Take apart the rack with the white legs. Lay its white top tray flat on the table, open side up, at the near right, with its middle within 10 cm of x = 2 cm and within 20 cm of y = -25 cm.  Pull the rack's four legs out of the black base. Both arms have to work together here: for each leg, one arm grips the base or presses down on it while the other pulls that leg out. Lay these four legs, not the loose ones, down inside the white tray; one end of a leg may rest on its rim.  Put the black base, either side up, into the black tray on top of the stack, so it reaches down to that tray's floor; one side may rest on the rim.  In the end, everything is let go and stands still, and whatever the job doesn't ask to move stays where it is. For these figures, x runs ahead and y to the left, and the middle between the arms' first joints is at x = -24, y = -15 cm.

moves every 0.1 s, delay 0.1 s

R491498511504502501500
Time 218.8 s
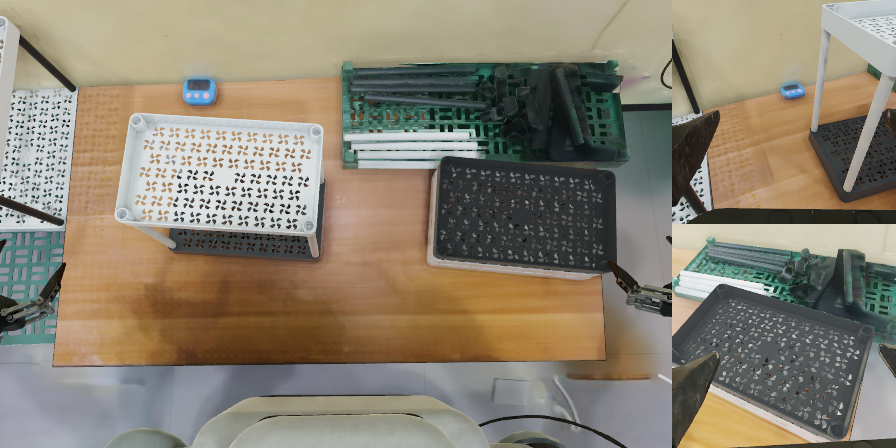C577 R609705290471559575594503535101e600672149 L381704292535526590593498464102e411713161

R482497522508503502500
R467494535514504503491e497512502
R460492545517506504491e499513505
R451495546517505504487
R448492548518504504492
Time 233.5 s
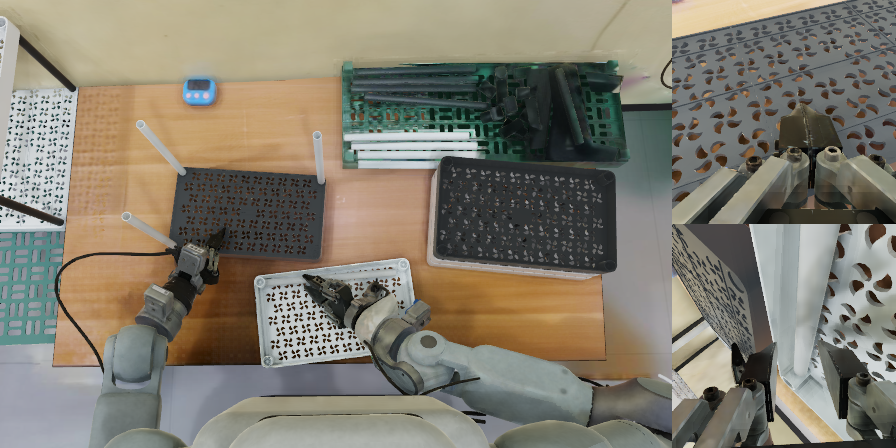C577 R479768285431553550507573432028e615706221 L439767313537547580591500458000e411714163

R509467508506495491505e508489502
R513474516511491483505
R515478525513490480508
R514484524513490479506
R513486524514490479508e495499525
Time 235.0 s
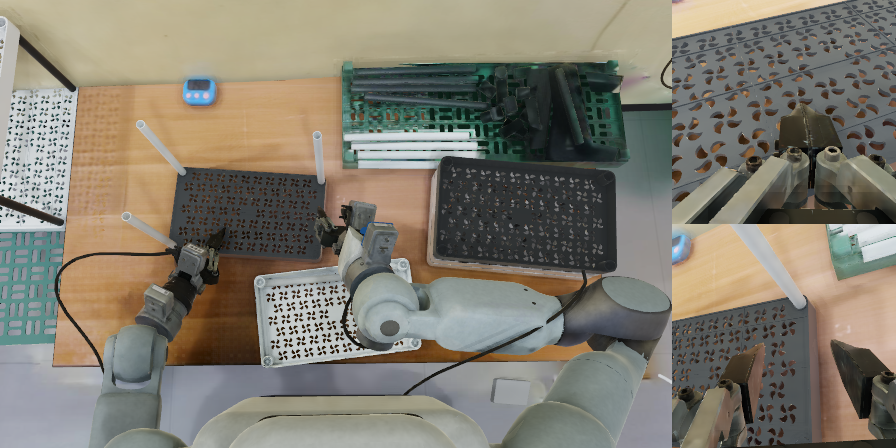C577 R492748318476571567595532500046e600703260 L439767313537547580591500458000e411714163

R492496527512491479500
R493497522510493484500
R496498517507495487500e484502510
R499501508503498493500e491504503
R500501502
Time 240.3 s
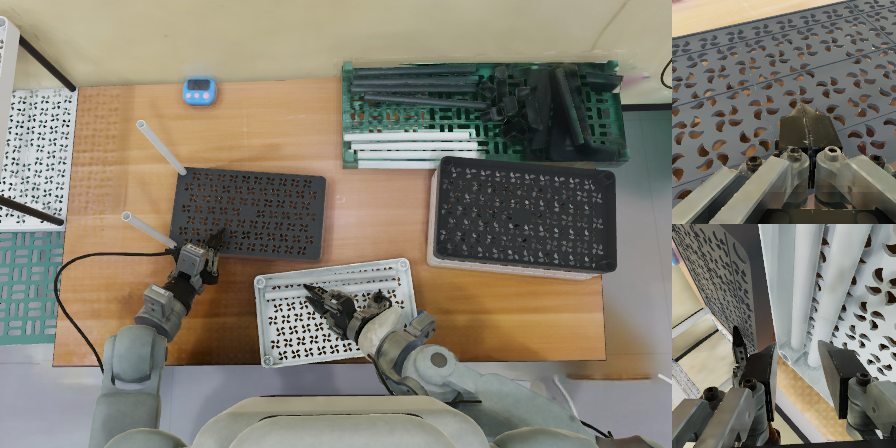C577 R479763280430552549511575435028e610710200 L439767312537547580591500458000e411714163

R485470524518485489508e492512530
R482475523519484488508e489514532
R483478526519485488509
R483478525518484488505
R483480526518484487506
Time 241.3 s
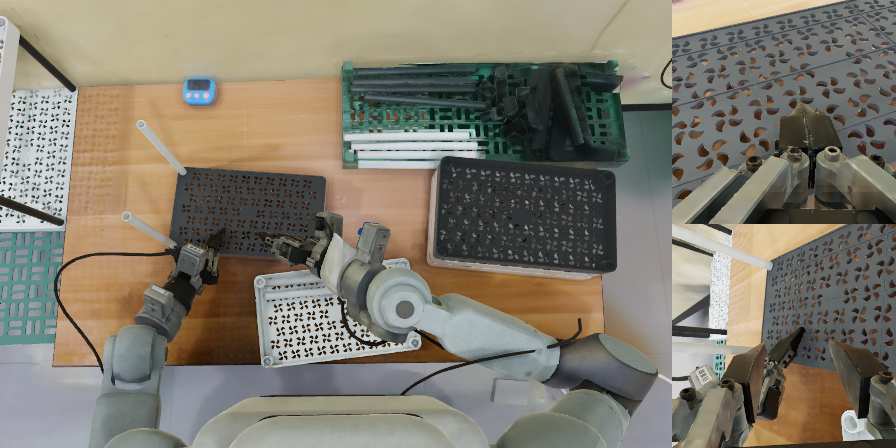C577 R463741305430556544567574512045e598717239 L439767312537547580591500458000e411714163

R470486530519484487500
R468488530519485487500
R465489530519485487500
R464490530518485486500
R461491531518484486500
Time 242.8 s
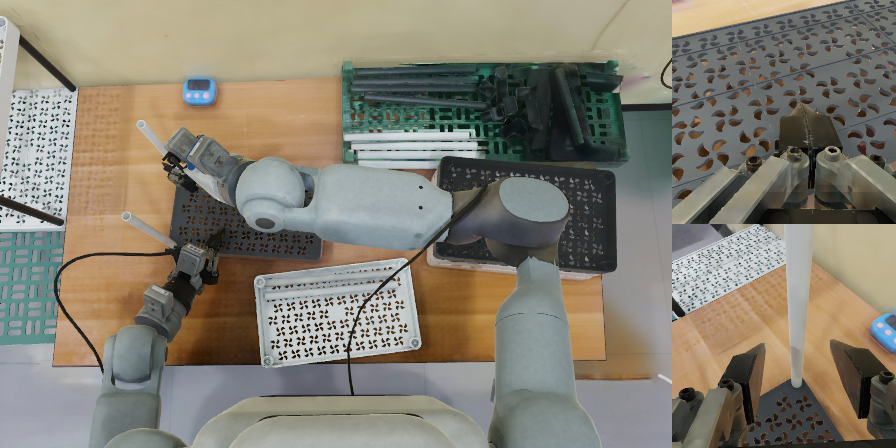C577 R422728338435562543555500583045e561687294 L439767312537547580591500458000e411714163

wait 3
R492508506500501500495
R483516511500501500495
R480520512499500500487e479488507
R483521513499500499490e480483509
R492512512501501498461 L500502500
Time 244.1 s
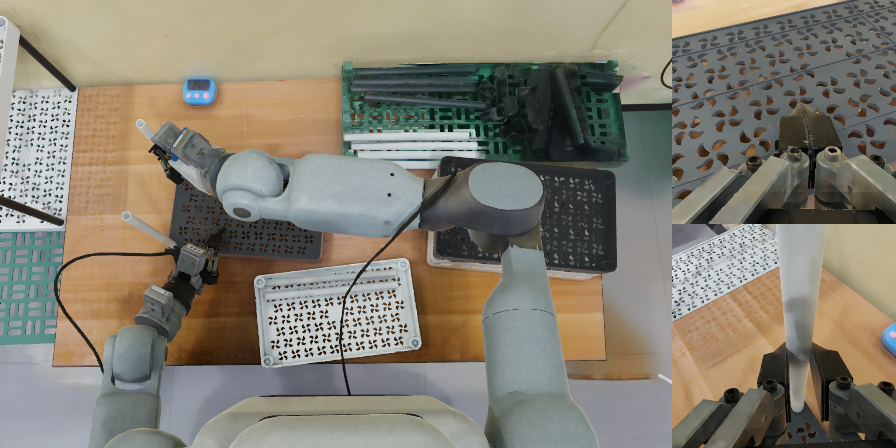C577 R414736344435562544556500583014e553680297 L439767312537547580591500458000e411714163

R500473499 L500504500
R501471498500500501490e503473508 L500504499
R511481492493506504490e513484504 L500500499
R523492489488512507490 L500496499
R528503481483515509490 L497486493499500500514
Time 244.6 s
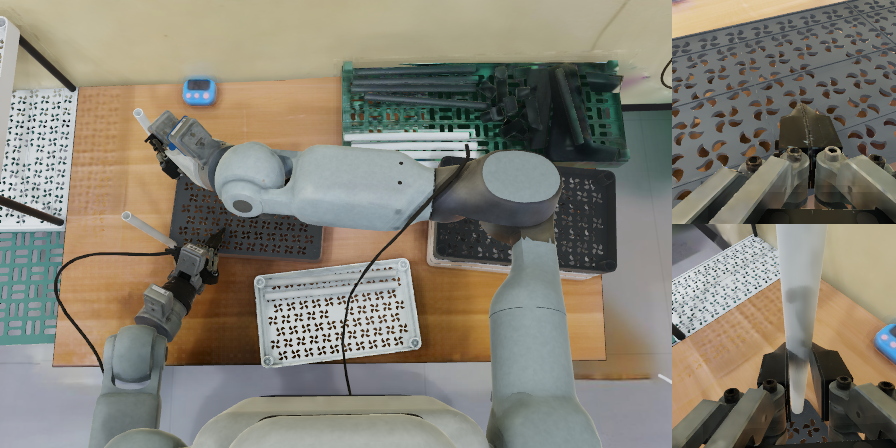C577 R418726343436563544561508578014e556674299 L439767312537547580591500458000e411713162

R529504477481516510490 L495475487500500500506
R529504476481516511490e530526485 L489466474500499501513
R530504477482517511490 L485464461498499501508
R531504476482517511490 L474463461496498503525
R530504475481516511490 L465460468495497504520
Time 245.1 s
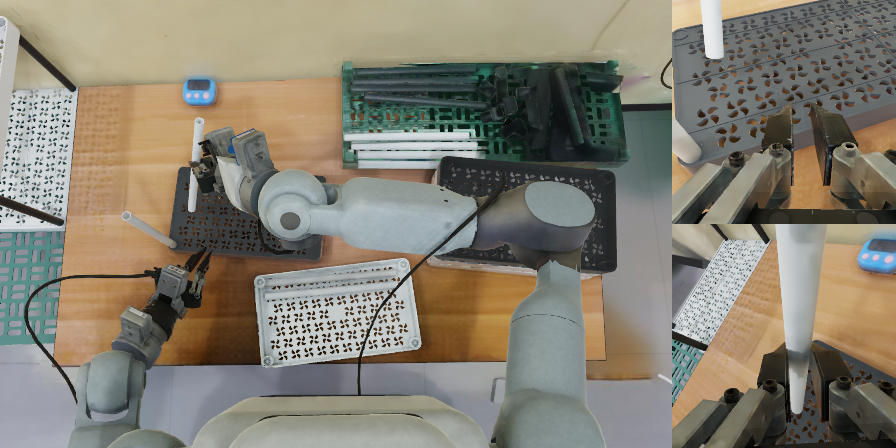C577 R434729333437565543577543547014e571687290 L431758298534553577592499460016e410702152

R531505476481516511490 L459459490495497504526
R532506476481516511490e527532468 L456462507494497504516
R534510472481517511490e528533462 L465468517497498504515
R534512470481517511490 L475474518500499503508e468496516
R536516465481516510490 L490484512e475489508
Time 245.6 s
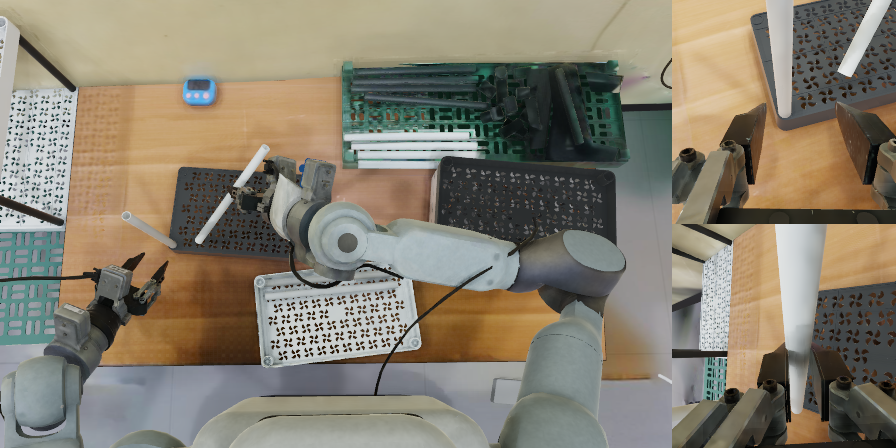C577 R450734321437566541573568504014e586702274 L412744295526565572594499466047e402694150

R538518464481517510490 L496493505
R539521460480517511490e537520440 L502495503
R540523459481516511490e538515433 L503494504e490489501
R542526458481517511490 L503494504e486485501
R542525457480517511490 L503495502
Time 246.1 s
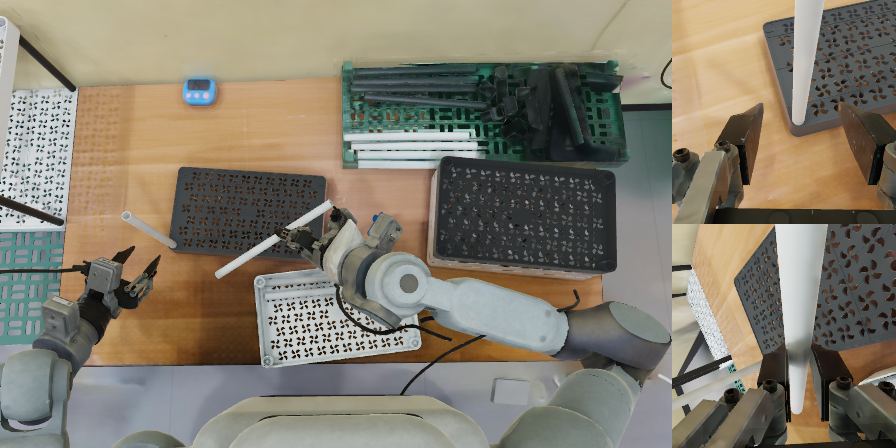C577 R470745302436566539552575459014e604709246 L409742296525565571594500467050e395689152

R542526456480517510490 L503494503
R543526459481517510490 L503493505e490489502
R542527459481516510490e531468438 L503493505e486485502
R542529460482516509490e525464443 L503495503
R528530472487511506490 L503495503
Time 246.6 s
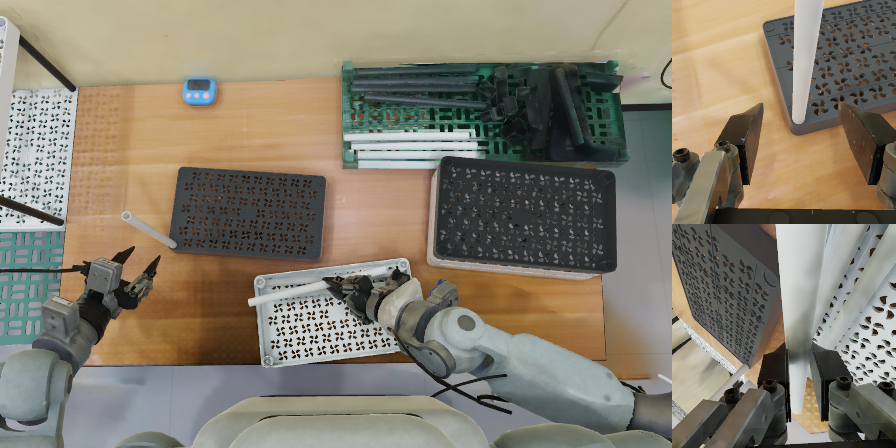C577 R491758281433565537518562424014e620698215 L409742296525565571594500466050e390683152

R517533483493506502490 L503494504
R508529495497503501490e494508481 L503494505e488486503
R503526496e490514482 L503495503e485482504
R501514500 L503499500
R502506500 L502498501
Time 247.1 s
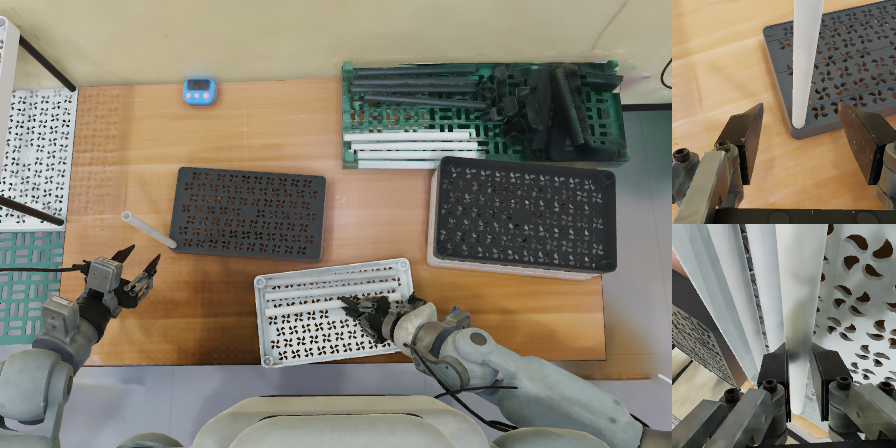C577 R496771275433565536509555417014e621695203 L409742297526565572594500466050e387679153

L502497502
L502497501
L502498501
L502498501
L502498501
L502498501
L502498501
L502498501
L502498501
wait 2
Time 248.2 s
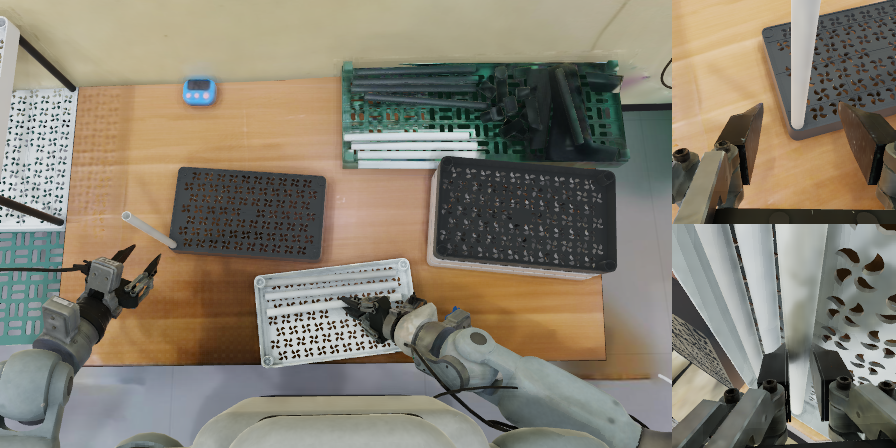C577 R497772275433565536509555417014e621696202 L410741297526564572594500466050e386678154

hold
R499498502500500500516 L504508510500500500491
R499497503500500500516 L507516519500500500491
R499494506500500500514 L507520521499501500485e475507527
R499492506500500500505e495506493 L506519520499500500489e475503527
R500481504e498501489 L503512512500500500461
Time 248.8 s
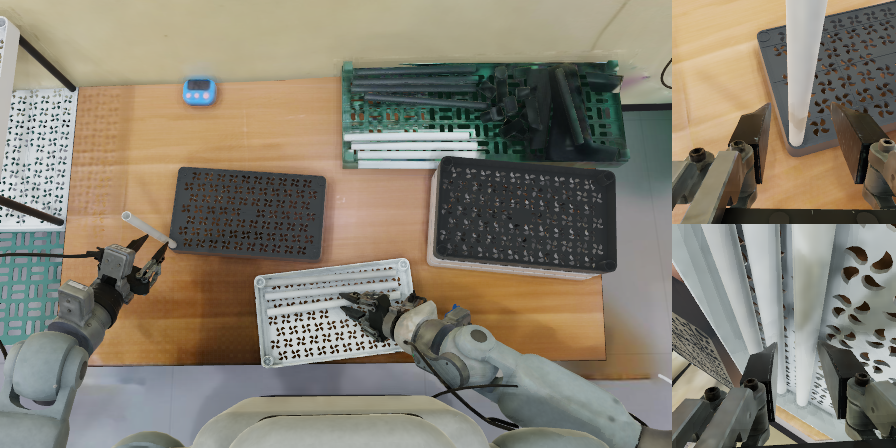C577 R497771276433566535509554416028e621696203 L413747304526564572594500466037e381681160

R501471500 L502506504500500500466
R497463509508500498505 L499502501500500500479
R492460518515500496505 L499501501500500500488e491489505
R482471526520500496511e484524495 L497501501500500497488e490487505
R477485531524500496509e474536494 L494501499499500494488
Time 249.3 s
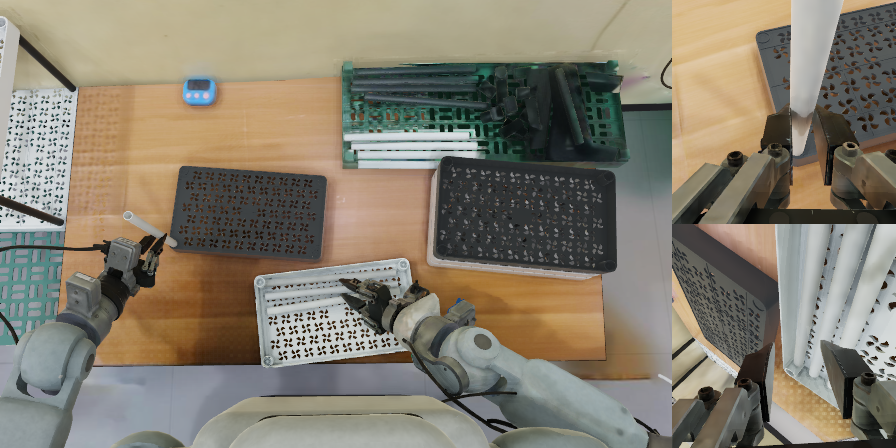C577 R496757283437563546512566426034e619697201 L414748306527564572594499466013e377680165

R477496531523501495513 L491502505499497489490
R479499532523501494509 L491501512500494485490
R478497533523500495513 L493502521500489484490
R479499533523500494509 L496503527501486483490e500521513
R480500533524501494513e469528505 L500503526502487484490e502521513
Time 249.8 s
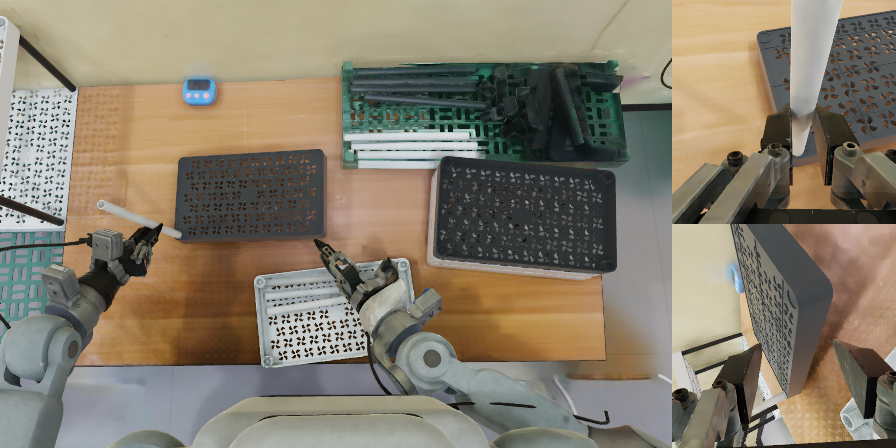C577 R485752301444543571521590461051e606714202 L412749312534557575594475476013e377685167

R479500533524501494509e468526504 L500504524502488485490
R480504532522501494509 L500503518502491488490
R481505532521501494505 L499503513502494493490
R485506525516500495500 L499502506501497497490
R489507518511500496500e478512503 L499501502
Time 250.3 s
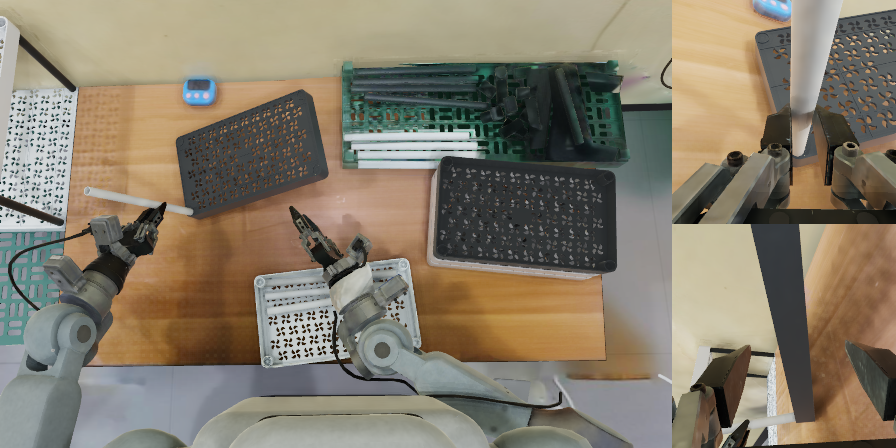C577 R476750318449517584531595500064e592726207 L412750321532548582590457490013e380694171

R495504510506501497500e486507497
R499504503
hold
hold
hold
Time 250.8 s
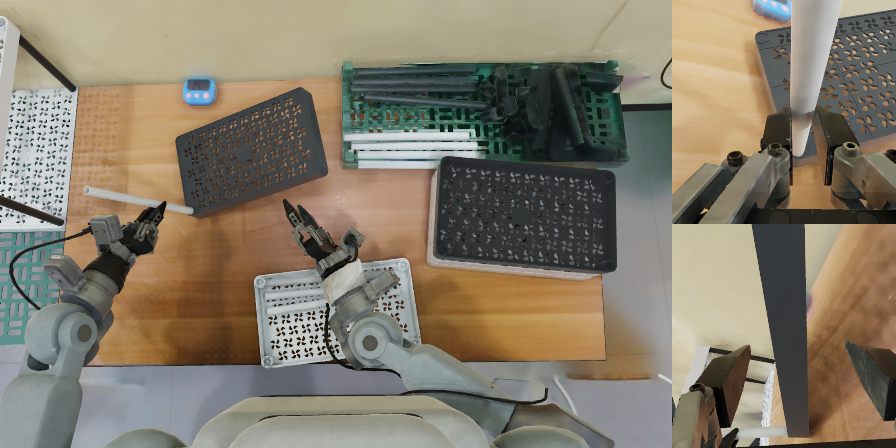C577 R474752322450513585535594507065e586729208 L412750322532548582589456491013e380694171

R496500507501500500496
R491500514501500499500
R487499520501500498491
R486499521500500498493
R487500519500499499492
R490500516501499499495e485506507
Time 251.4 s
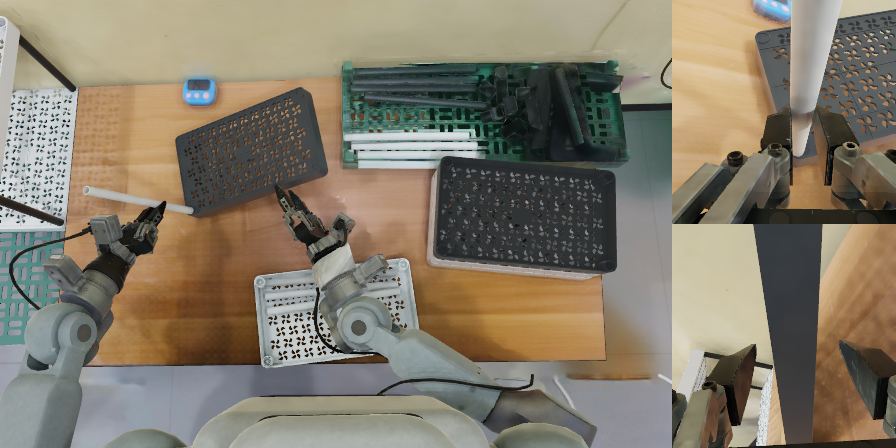C577 R469752329450513586537593507056e581731213 L412750322532548582589456491013e380695171

R495500510501500499460e490504502
R499500505500501500460
R500501501500500500460
R500500501500500500470
R500500501500500500470
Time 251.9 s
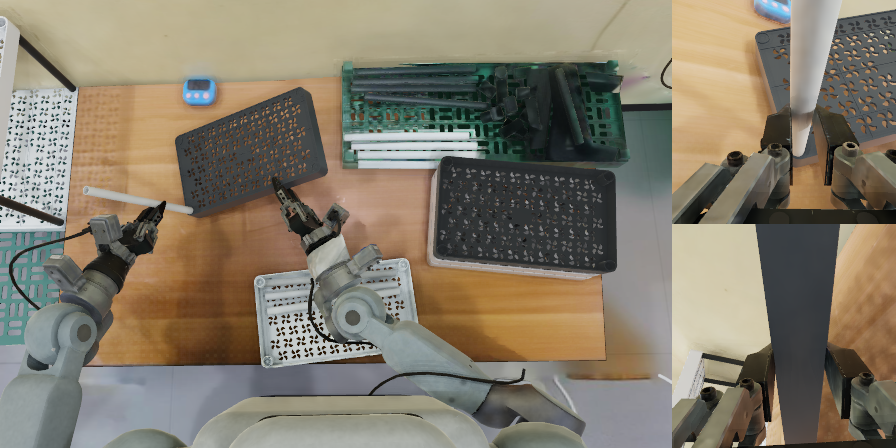C577 R467752333450513586537592508031e578733215 L412750322532548582589456491013e380694172

R500500501500500500470
L503497501499500504490
L505494503498500508490
L501486501498500506490
L495478500
L491470499e490481496
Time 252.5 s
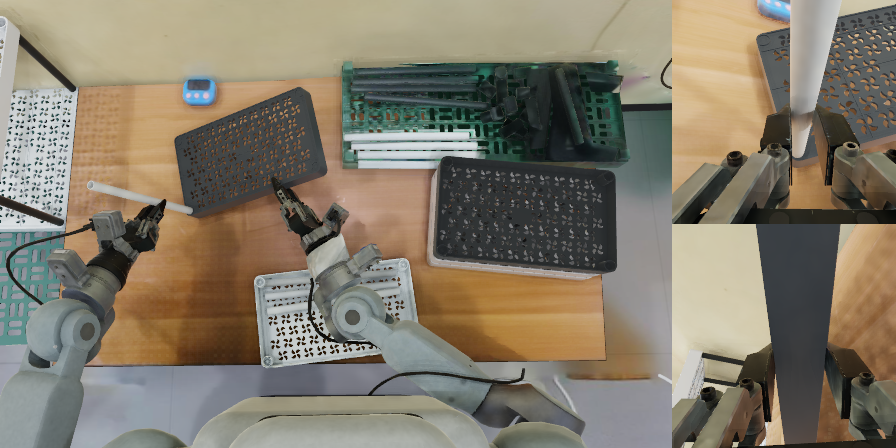C577 R467752333450513585537592508031e578733215 L412747322528552581592462492014e379693172

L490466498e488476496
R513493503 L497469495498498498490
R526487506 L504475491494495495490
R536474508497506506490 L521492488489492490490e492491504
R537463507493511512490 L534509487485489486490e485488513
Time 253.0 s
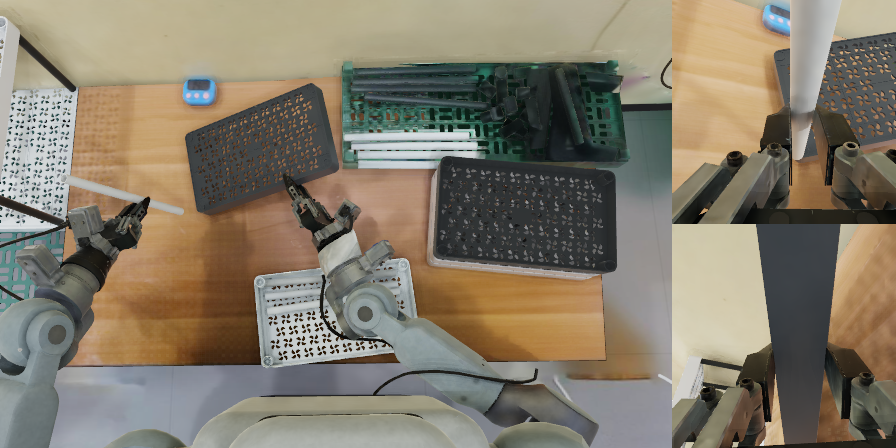C577 R474750335452514586537593505031e582731214 L410735319526557578590456502014e376688171

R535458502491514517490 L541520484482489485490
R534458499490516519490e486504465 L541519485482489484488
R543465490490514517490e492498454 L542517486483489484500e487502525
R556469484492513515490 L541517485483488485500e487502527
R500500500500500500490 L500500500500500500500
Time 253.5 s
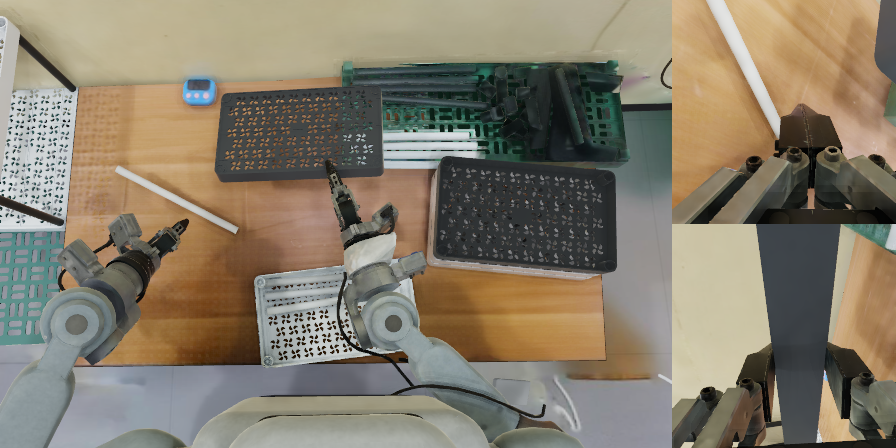C577 R495734333470519593508598483031e581730200 L428745310528574562570441540000e370687180

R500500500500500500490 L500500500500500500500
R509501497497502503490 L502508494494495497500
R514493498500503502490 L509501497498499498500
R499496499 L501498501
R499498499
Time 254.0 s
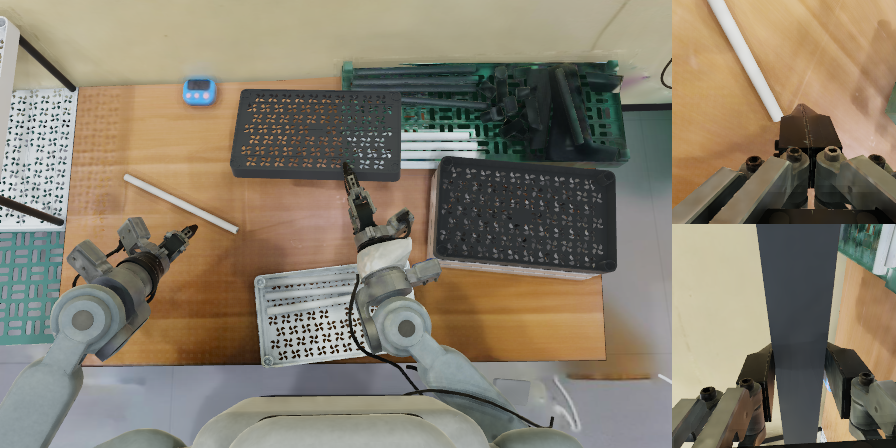C577 R499733333472520594505598481031e583728196 L430747309528575560568441544000e369687183

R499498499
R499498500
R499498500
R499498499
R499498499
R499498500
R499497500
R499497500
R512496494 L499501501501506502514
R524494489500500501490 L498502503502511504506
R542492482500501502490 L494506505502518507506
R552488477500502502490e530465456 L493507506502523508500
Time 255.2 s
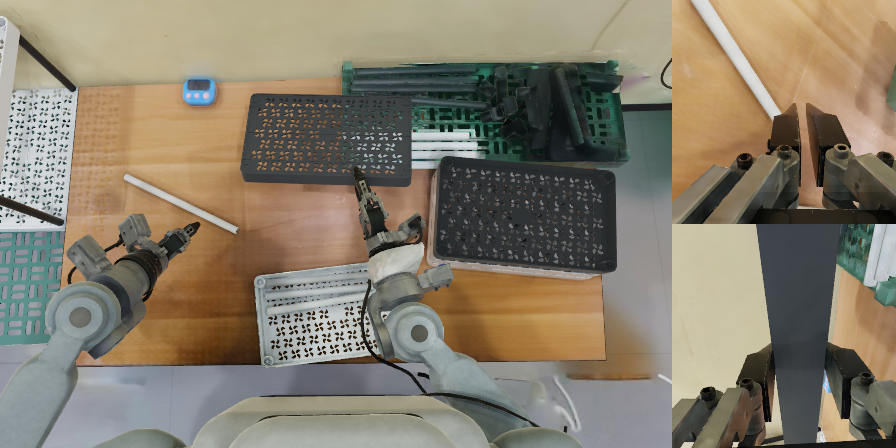C577 R506733329472520594503598480031e588723191 L431747310532575558575442533006e367684185

R559491474500502501490e532455451 L489508507503524509506e476462527
R560491473500501502490 L489508508504524510506e476456532
R562494473500501501490 L490511504503525510508
R562495473 L490510505503525509506
R561499473e517436463 L489510506503524509507e486457542
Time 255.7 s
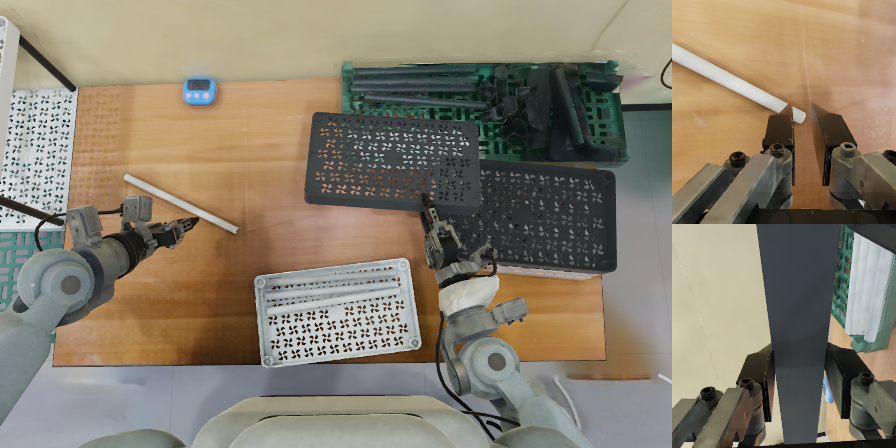C577 R536730315474519595499598480031e604698170 L428750313545577546588454490013e358667200

R562502473500501499490e507440465 L489509507503524509505e489453547
R564504473 L490510506503525508507
R563506473499501499490 L489510507503525508505
R564505473 L488510507504525508507
R565505473 L489510507504525508505
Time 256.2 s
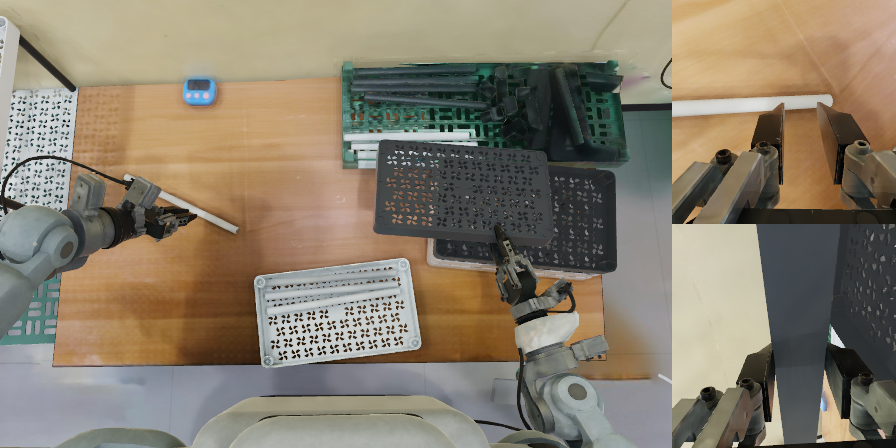C577 R566730301474519595498598480031e608670155 L426753317552580530578469445022e355647223

R564506473499501500490 L488510506504525507507e511470549
R561506475e490480487 L489509507504526507505e513475547
R548504480e492488490 L487510507504525507506
R537503485 L489509509504525506500
R518501493 L489509509504526506506
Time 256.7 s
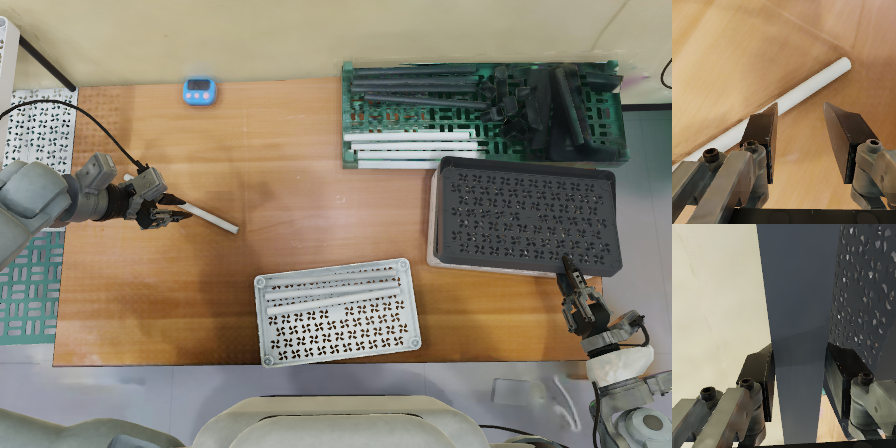C577 R593733288474520595498598479031e604658149 L423757319553584511545483412031e362635245

R507500498 L490508509505526506500
R499498500 L490508509505525506505
R499498500 L491507509504525505500
R499498500 L491507510504526504505
R499498500 L490508510505526504500
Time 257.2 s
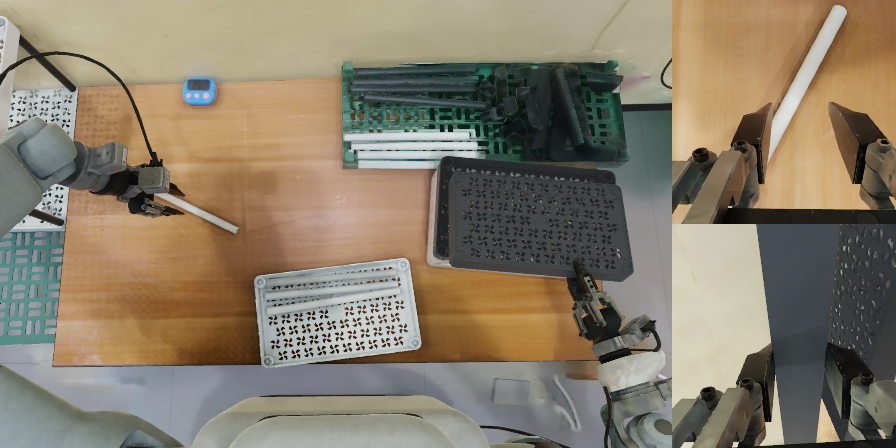C577 R597733287475520595498598479031e604657149 L419761323547588494498494400038e371633262

R499498499 L490508509505525504505e513507522
R499498499e503495502 L492506509504524504500
R499499500e503495503 L495504509503518503500
R498499501 L496503507502514502500
L497502503501507501500
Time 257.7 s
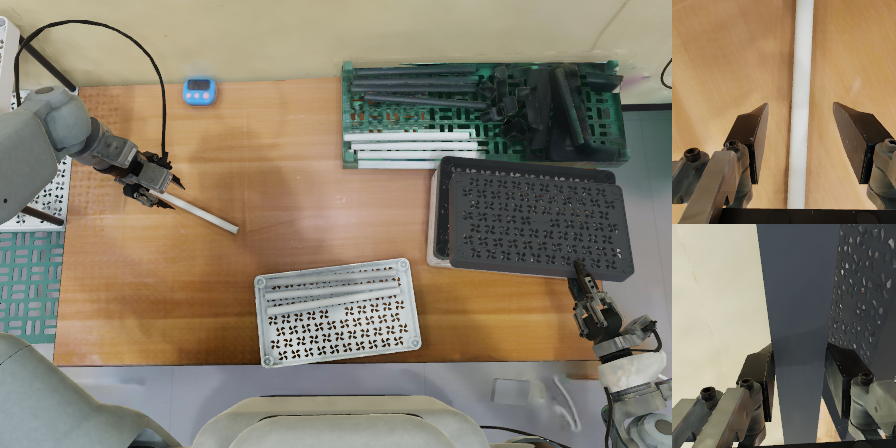C577 R597733287475520595498598479031e605656149 L416764326537591483458500409043e378634272

L499501502e499504500
hold
hold
hold
hold
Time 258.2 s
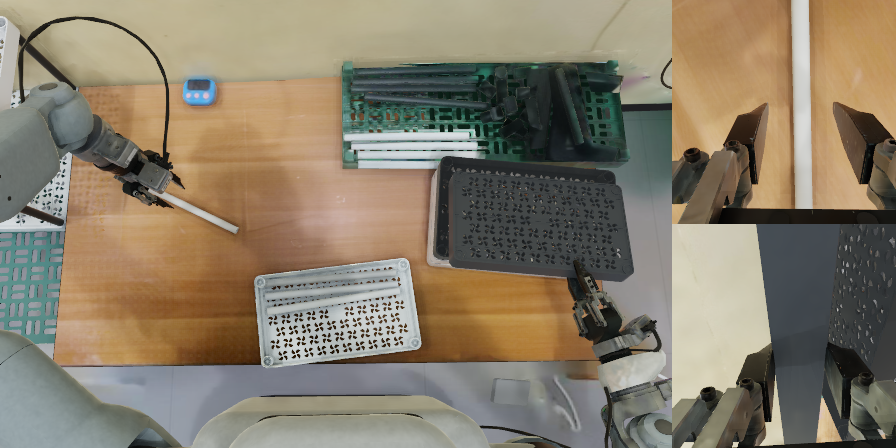C577 R596733287475520595498598479031e605656150 L416764327536592482454500411043e379636273

hold
L499511500500500500493
L498522499500500500493
L499526498500500500487
L499525499500500500490
L500514500500500500466
L500504500500500500470e497507498
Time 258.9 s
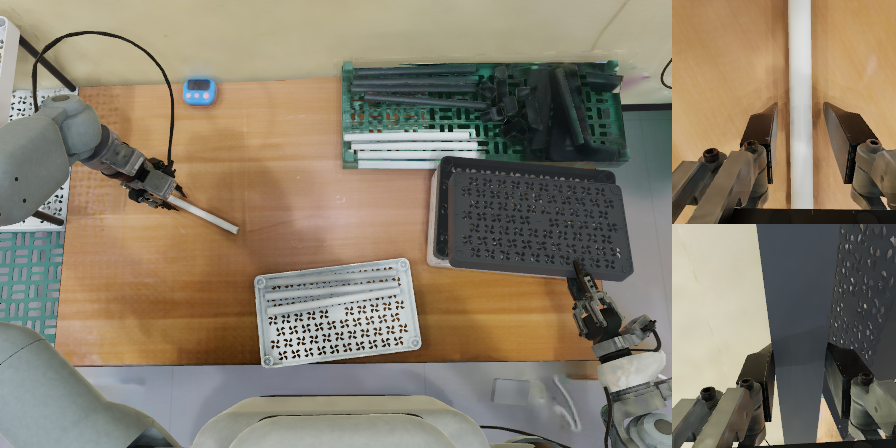C577 R596733287475520595498598479031e605656150 L415774326535592482455500411024e380641276

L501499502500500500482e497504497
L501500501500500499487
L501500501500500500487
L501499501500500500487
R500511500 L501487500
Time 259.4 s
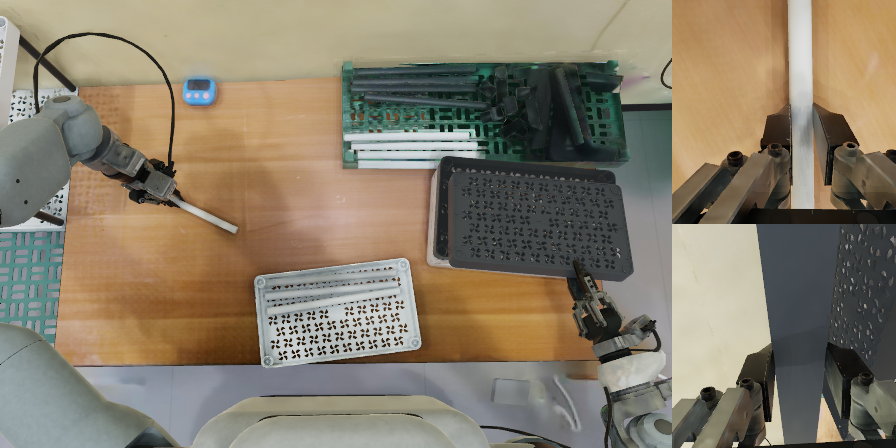C577 R596733287475520595498598479031e605657150 L415775326535592482455500411013e379642275

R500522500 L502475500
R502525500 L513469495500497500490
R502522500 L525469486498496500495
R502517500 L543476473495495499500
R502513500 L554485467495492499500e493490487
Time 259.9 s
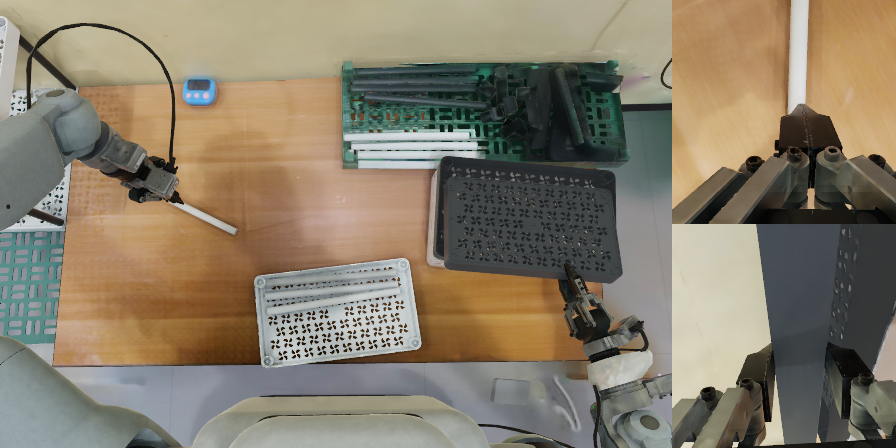C577 R596741287475519595498598479031e607662152 L420763323535592482460497408000e376635271

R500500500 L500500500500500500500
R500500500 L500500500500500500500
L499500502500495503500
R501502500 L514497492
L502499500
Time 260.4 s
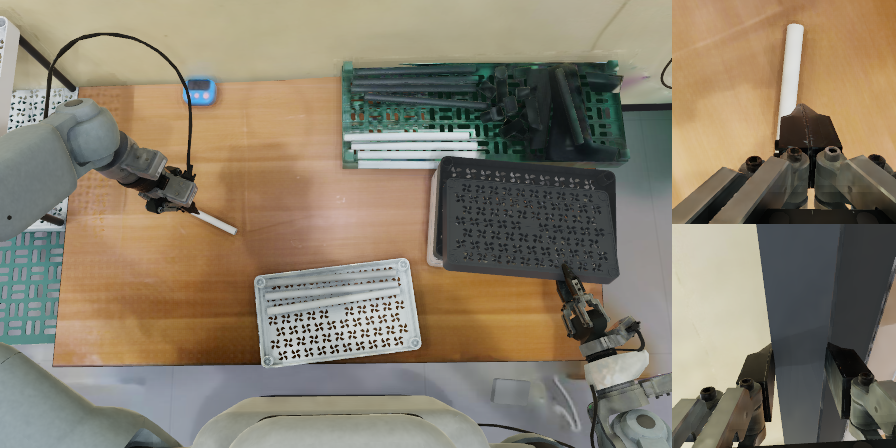C577 R596743287475520595497598479031e607663153 L427762318535592481465494407000e375634269

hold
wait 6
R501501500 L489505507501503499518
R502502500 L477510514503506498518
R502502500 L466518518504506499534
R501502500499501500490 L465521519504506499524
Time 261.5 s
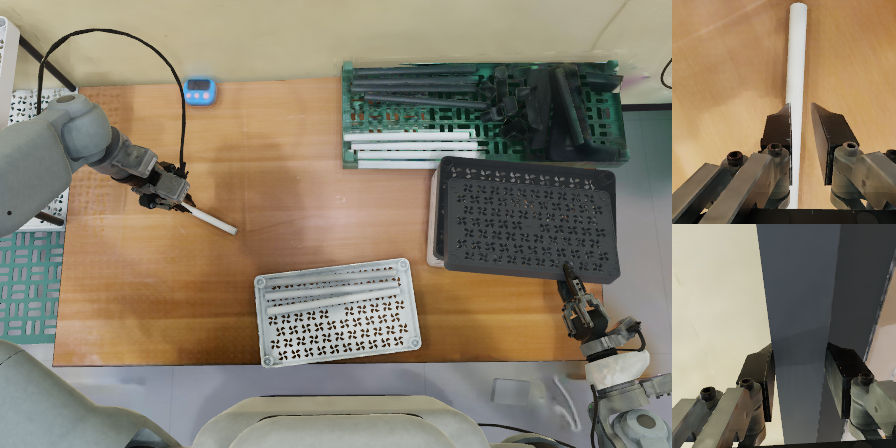C577 R596744287475520595498598479031e607664153 L422764321536591481459498409018e376636270

L477524512502504500512
L489525506
L498519501
L498512500e499512500
L499507501500500500495e497510498
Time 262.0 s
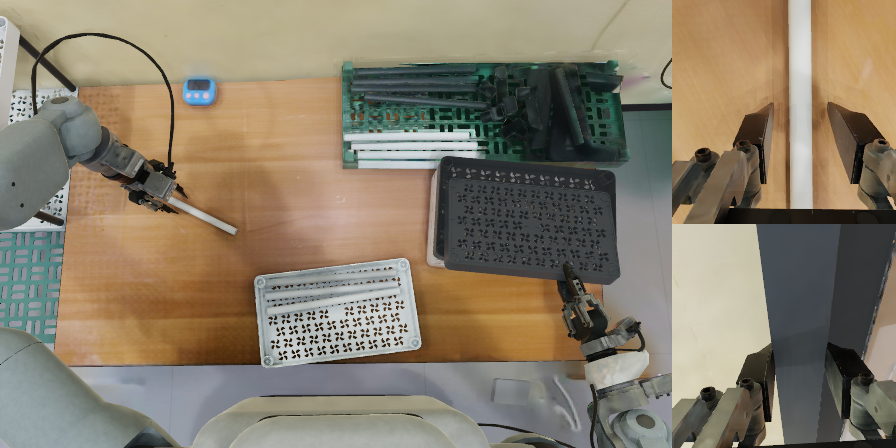C577 R597744287476520595498598478031e607664153 L415774326536592482454500411036e378643274

L499506500500500500495
L498504499
L498503499
L498503498
L498504498
L498504498
L498503498
L498503498
L498504499
L498504499
L498503498
L498503498
L498504498
L498504498
L498504498499499500493
L498504498499499500493
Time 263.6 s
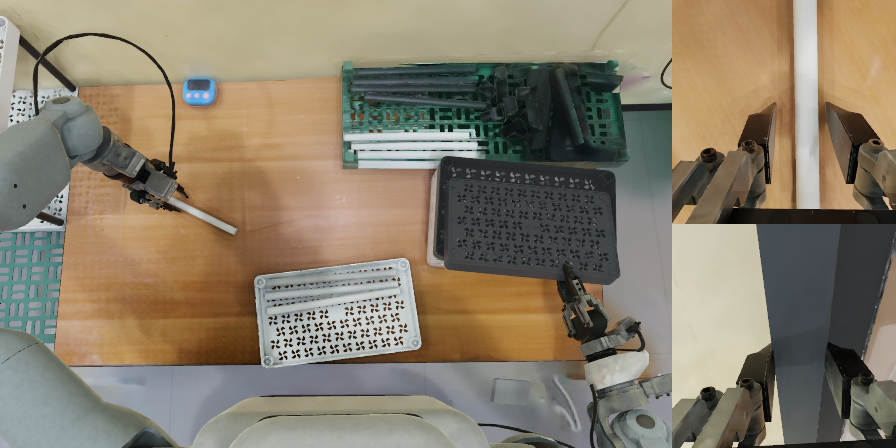C577 R597744287476520595498598478031e607664153 L415775326536591482454501411031e377645274

L498504498500500501470
L499504498500500501473
L499504497500500500484
L499504497499500500487
L499504497499500500487
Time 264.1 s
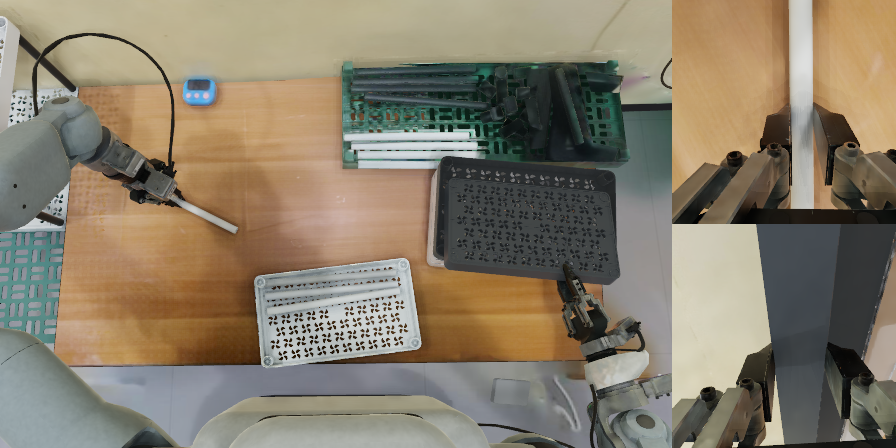C577 R597744287476520595498598478031e607664153 L415775326536591482455501411014e377645274

L499504497499500501487
L499504497
L499504497
L499504497
L499504497
L499504497
L499504497
L499504497
L499504497
L499504497
L499504497
L499504497
L499504497
L499504497
R500501500500500500524 L499498497
R500502500500500500524 L499492497
R500502500500500500521 L499482497
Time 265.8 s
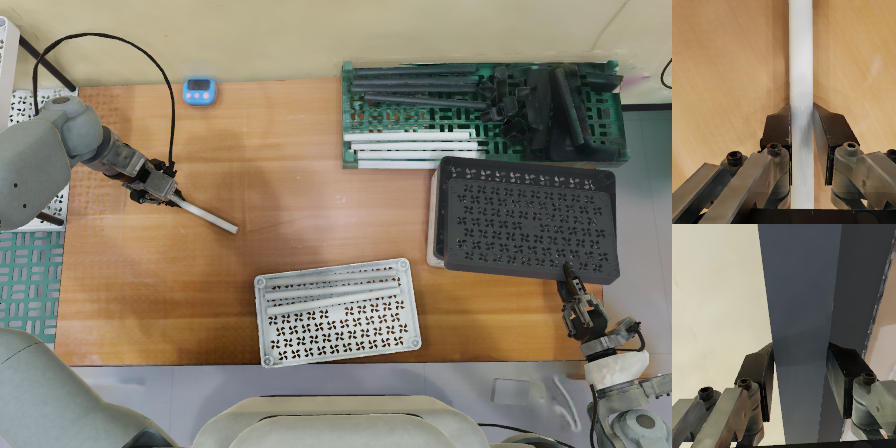C577 R596744287476520595498598478040e607664152 L415775326536592482455500411014e377644273

R500502499500500500506 L500476499
R492501489 L513474492499498500490
R483501480 L525474484497496500490e489487482
R483491488 L539481473496494500490e490490484
R488480502 L548487470495493500490
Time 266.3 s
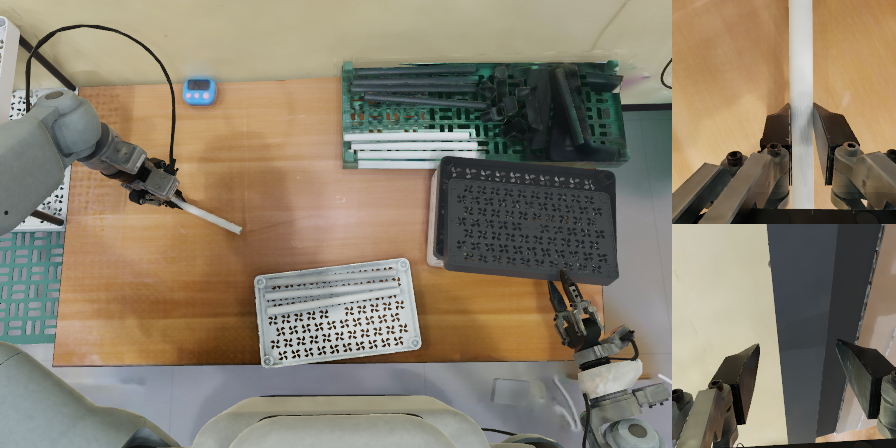C577 R593743283476520595498598479053e605662150 L420764322535592481460497408014e374639268

R495483511 L552490465494494499490
R498494513 L550492466494493500490
R500500514 L550493465494493500490
R500500515 L550493465494493500490
R494498499 L550495465494493500490
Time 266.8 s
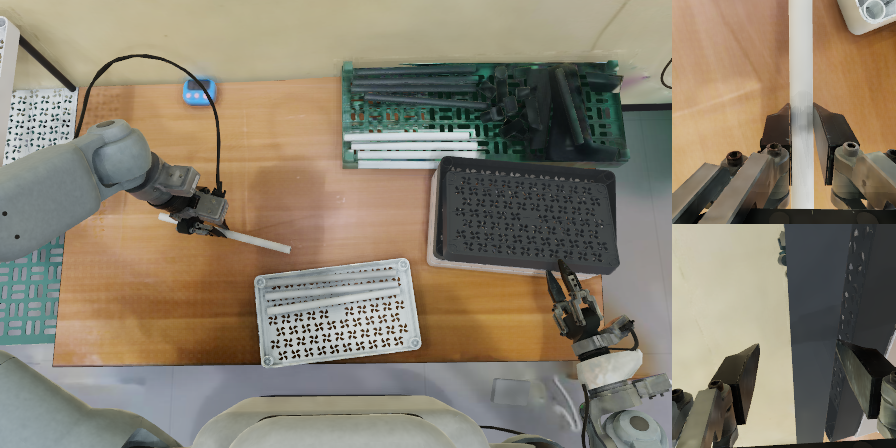C577 R591739288476520595497598479053e605660150 L444759305538590478475487404014e373635266

R488496482 L550496464495493500490e501507504
R485495475 L549499462494493500490e502511506
R486496477 L549501461493492500490
R491498486 L548503462493492501490
R497501495 L548504462494492500490
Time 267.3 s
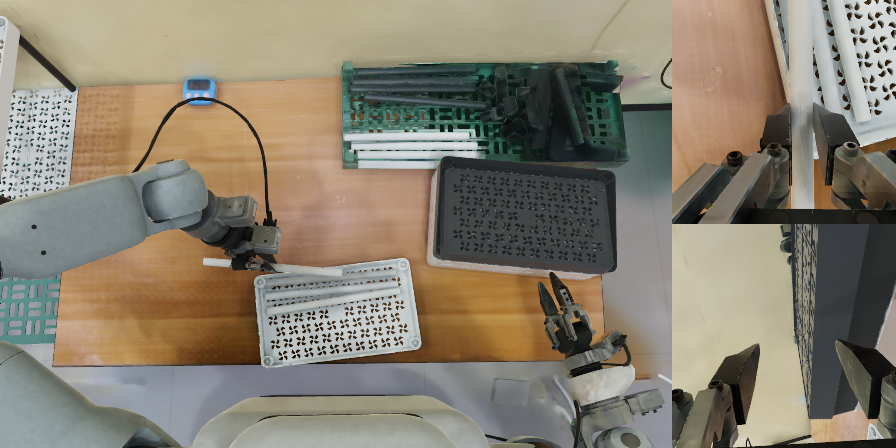C577 R586736281476520595498598479053e601656147 L468759288540588476492477403014e375639270

L547506462494492500490
L546506460493492501490e521511525
L544508463493493500490e526510528
L539512465494494501490
L524519477496496501490
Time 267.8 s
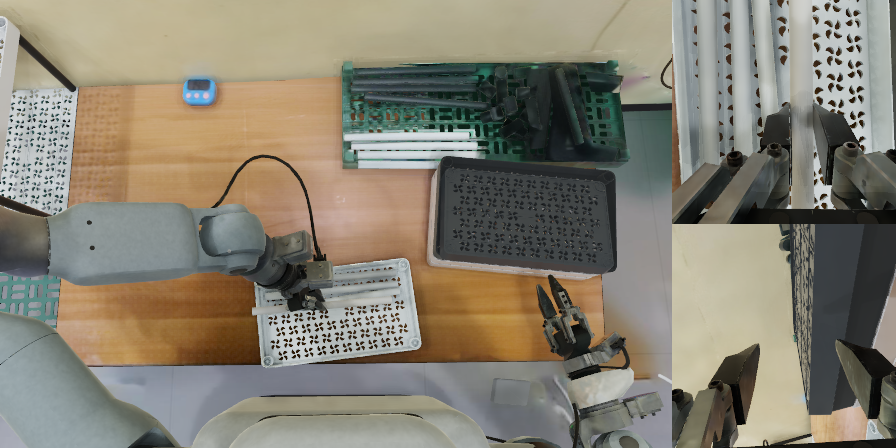C577 R585736280476520595497598479053e601656146 L491763270543586473508467406014e384645281

L513522486e521507518
L504522497e520498516
L498520500
L498512502
L499505501
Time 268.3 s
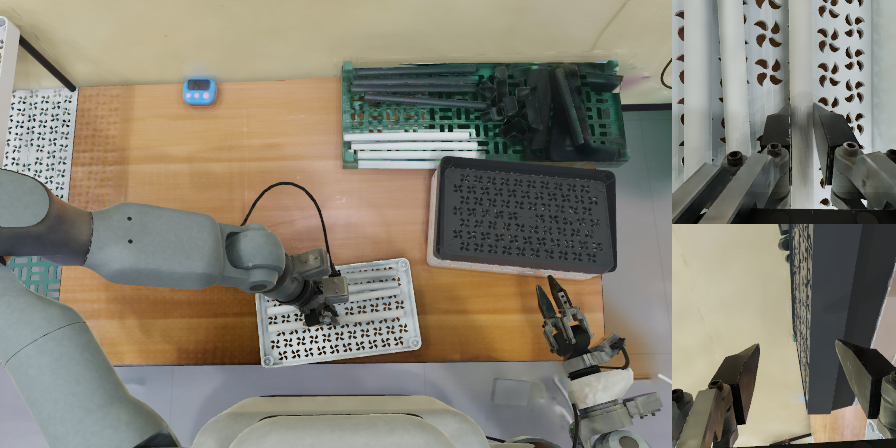C577 R585736280476520595498598479053e601656146 L496772265543586472510464407014e393649288

hold
hold
hold
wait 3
L501499497500500500517
L501498495500499500517
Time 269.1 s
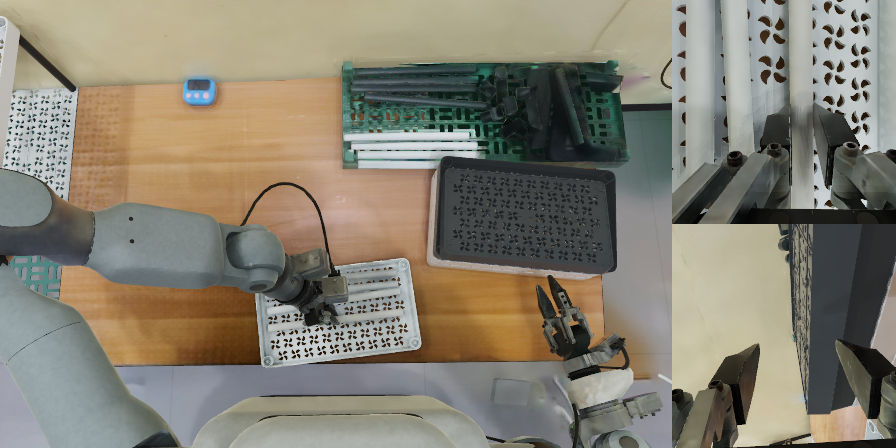C577 R585736280476520595498598479053e601656146 L495773265543586472510465407014e393649288

L501496494499500500515
L501494494499500500505e507487505
L500484497e506477503
L498475499
L484469503501500500508
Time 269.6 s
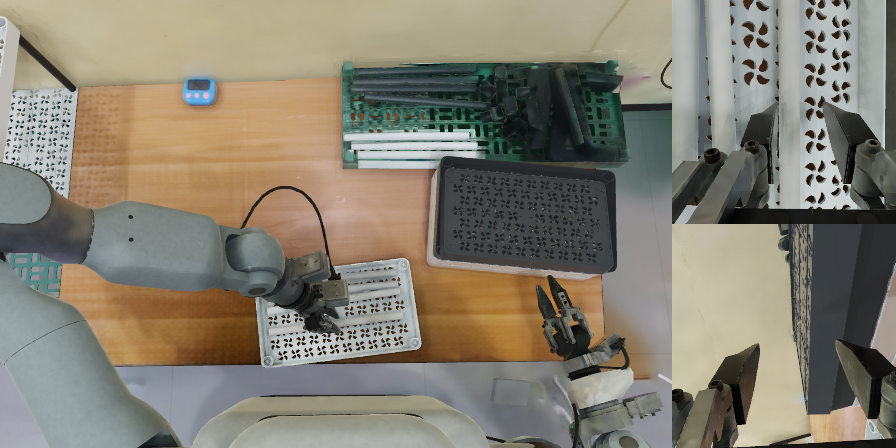C577 R585736280476520595498598479053e601656146 L496768263543586471511464407030e393644287

L469466505500500500508
L458473508500500500514e473461467
L454481509501500500510e476465465
L461488508501500501511
L472490506500499500506
